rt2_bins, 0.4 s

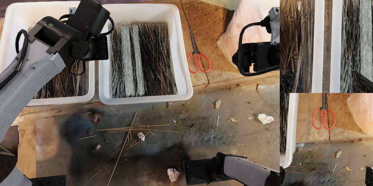R 282 -354 303, 46 0 -89, 1 -100 0, 94. L 398 82 204, 49 -1 -87, -1 -100 1, 68. Camera 53 -3 743, 33 -9 -94, -10 -99 6

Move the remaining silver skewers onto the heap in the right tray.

0 128 128 128 128 128 128 0 128 127 128 128 128 128 68
